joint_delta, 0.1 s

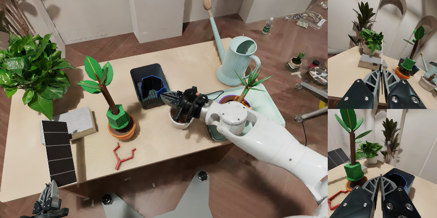R joints -68 -32 47 -106 53 5 11, 494 -84 201, 65 73 -23, 75 -67 0, 0. L joints 159 -69 -112 -127 -54 -16 -17, 273 314 162, 99 -10 -12, -4 -92 39, 3. Camera 104 0 817, 48 -10 -87, -20 -98 0

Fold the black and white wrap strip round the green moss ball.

L523529451460555533532497
